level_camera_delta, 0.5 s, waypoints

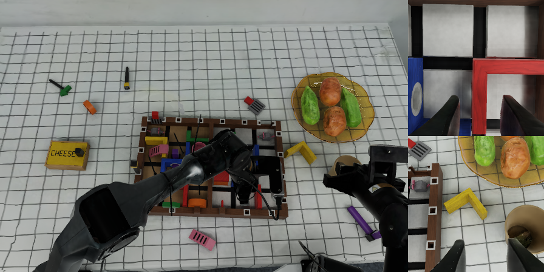R 312 626 218, 4 74 67, 100 0 -6, 28. L 127 779 229, 29 96 -2, -2 -1 -100, 27. Camera 866, 2 91 42, 100 -2 0

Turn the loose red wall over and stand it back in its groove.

R500500500500500500501 L508536499501501501499
